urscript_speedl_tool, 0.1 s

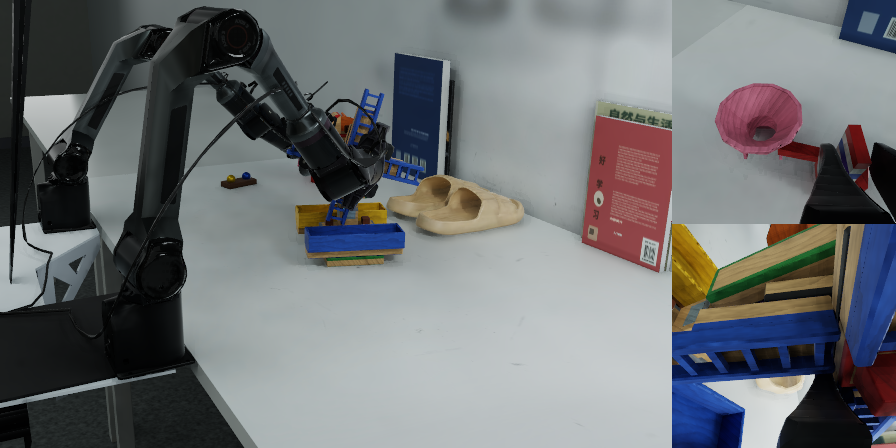R 67 282 1215, 29 13 95, 37 -93 1, 40. L -41 388 1722, 53 50 69, 79 0 -61, 27. Camera 451, 0 30 95, 100 -1 0

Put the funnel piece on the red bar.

speedl(in_tool([-0.006, 0.002, -0.085, 0.00, 0.00, 0.00]), a=5) # right
rq_move(154) # right
speedl(in_tool([-0.001, -0.001, 0.029, 0.00, 0.00, 0.00]), a=5) # left
rq_move(188) # left
